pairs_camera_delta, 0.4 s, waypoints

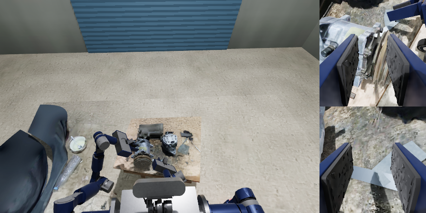R 8 398 1232, -16 -9 98, 89 42 19, 33. L -160 276 1103, 54 39 75, 38 67 -63, 24. Camera 1230, 0 -68 -73

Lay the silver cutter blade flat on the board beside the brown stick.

R: position x=+0 y=+4 z=-7 rotation rx=-3.1 ry=-12.2 rz=-34.4 grip=+1 | L: position x=+0 y=+0 z=+0 grip=-1
